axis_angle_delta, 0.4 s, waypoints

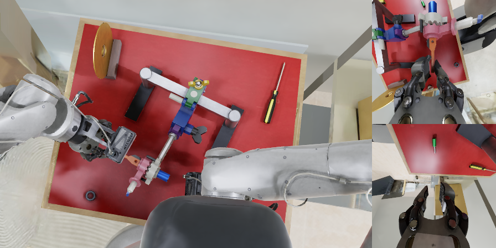R 243 -109 156, 3 -30 -95, 100 8 0, 29. L 280 200 173, -17 -54 -82, -94 34 -3, 7. Camera 179 26 1255, 16 2 -99, 13 -99 0

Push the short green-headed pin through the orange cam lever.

right position: -0.3 4.6 -12.0; rotation: 0.96 0.11 0.24 11.9; gripper: 3.0
left position: 0.0 0.0 0.0; rotation: -0.75 0.66 -0.05 0.1; gripper: 0.0
